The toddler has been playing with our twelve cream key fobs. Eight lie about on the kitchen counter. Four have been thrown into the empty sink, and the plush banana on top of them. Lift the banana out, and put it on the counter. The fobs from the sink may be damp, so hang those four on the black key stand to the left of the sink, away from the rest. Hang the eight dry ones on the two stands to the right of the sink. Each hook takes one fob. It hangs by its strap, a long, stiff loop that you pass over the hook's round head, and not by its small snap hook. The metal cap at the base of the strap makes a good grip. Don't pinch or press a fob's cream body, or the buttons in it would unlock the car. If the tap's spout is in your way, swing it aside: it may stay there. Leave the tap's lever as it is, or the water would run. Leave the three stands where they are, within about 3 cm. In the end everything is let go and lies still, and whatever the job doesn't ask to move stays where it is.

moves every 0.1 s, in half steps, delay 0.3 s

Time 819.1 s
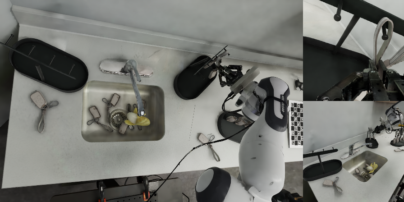C567 R654682330463559572563459566014e597605204

R496502504
R496500504
R497500503
hold
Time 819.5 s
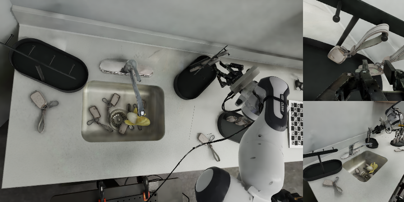C567 R654682331463559572563458566031e597605204

hold
hold
hold
hold
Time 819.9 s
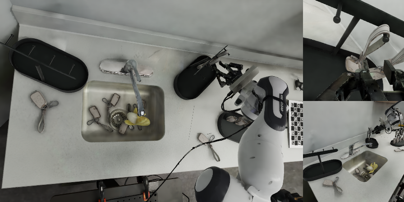C567 R654682331463559572563459566031e597605204

hold
R507496485500498494500
R515494472499494487500
R524486430496482465500
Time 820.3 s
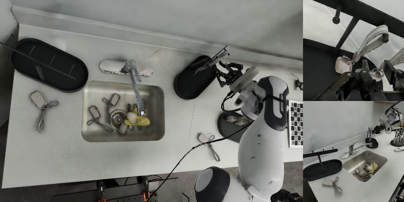C567 R654682331463558572563459566031e597605204

R530478390495468443500
R517476348489448419500
R498474319482434403500
R475480307476420398500
